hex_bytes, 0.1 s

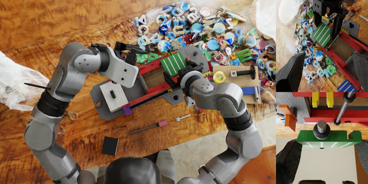R 115 694 236, -30 70 64, -91 0 -42, 68. L 6 584 202, 75 65 14, -32 53 -79, 61. Camera 846, 0 97 23, 100 0 0

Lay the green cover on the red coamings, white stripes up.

80880180E800800800A987FD80180380080080043D
